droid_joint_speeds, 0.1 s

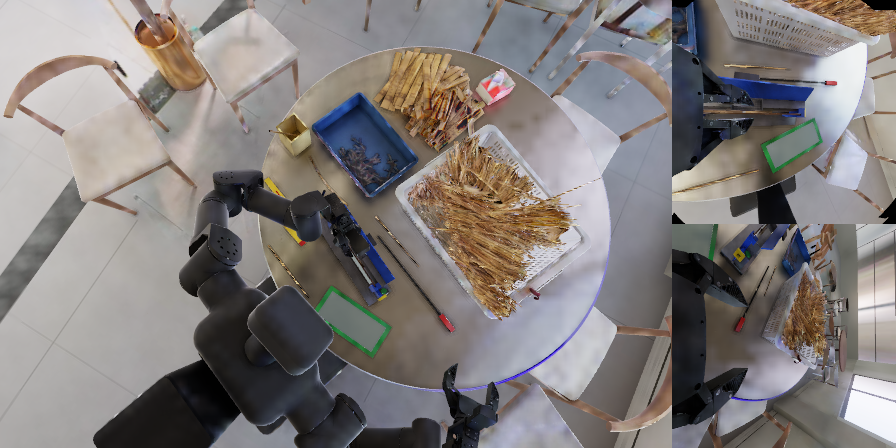R joints 13 -11 -45 -133 17 51 80, 383 -428 263, 76 34 -56, 40 -91 0, 108. L joints -31 45 -50 -133 -18 61 -79, 333 75 182, -4 -43 -90, -100 9 0, 25. Camera 182 -24 1450, 13 16 -98, 78 -62 0

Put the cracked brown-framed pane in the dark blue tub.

[0.00, 0.00, 0.00, 0.00, 0.00, 0.00, 0.00, 0.00, 0.08, 0.01, 0.01, 0.08, 0.02, -0.13, 0.10, 0.78]
